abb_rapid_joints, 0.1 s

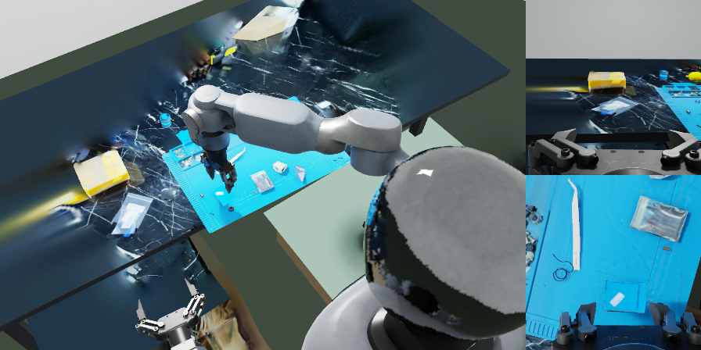R joints 14 81 -45 47 159 24 87, 623 -62 53, 1 -1 -100, -98 -20 0, 62. L joints 98 -82 -35 -129 -9 15 6, 418 207 113, 95 -14 -28, -14 -99 2, 103. Camera -57 269 1128, 48 -33 -81, -56 -83 0
T_ROB_R: MoveAbsJ [13.6,80.9,-44.6,46.7,159.1,23.9,87.4], vmax, fine, tool0;
T_ROB_R: g_MoveTo 61.8;
T_ROB_L: MoveAbsJ [98.3,-81.9,-34.5,-128.7,-9.4,15.4,6.0], vmax, fine, tool0;
T_ROB_L: g_MoveTo 103.2;

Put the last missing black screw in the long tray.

T_ROB_R: MoveAbsJ [13.6,80.8,-44.6,46.8,159.1,23.9,87.4], vmax, fine, tool0;
T_ROB_R: g_MoveTo 61.5;
